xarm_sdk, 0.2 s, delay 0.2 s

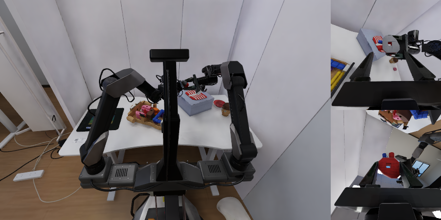R 424 -120 264, -1 98 -21, -94 -8 -33, 54. L 374 -84 281, 85 -47 -23, -19 -69 70, 81. Camera -367 25 673, 79 -2 -61, -3 -100 0
right.set_servo_cartesian([424.4, -120.0, 264.2, -122.7, 67.0, -29.8])
right.set_gripper_position(495)
left.set_servo_cartesian([374.1, -83.8, 281.1, 108.5, -42.8, 48.6])
left.set_gripper_position(748)

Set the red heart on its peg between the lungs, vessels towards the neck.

right.set_servo_cartesian([424.4, -120.0, 264.3, -122.6, 67.0, -29.8])
right.set_gripper_position(377)
left.set_servo_cartesian([371.8, -82.6, 283.8, 108.6, -42.7, 48.3])
left.set_gripper_position(759)
